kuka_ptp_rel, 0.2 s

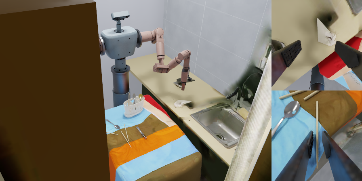R joints -80 41 79 -96 71 68 -39, 478 -384 24, 39 42 -82, 74 -67 0, 20. L joints -129 -106 84 -104 26 139 -29, 432 419 155, 3 0 -100, 68 -73 2, 82. Camera 1804 -805 1334, -73 39 -56, 47 88 0

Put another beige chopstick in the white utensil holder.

R: PTP_REL {A1 -0.16, A2 0.21, A3 -0.08, A4 0.42, A5 -0.07, A6 -0.34, A7 -0.45}
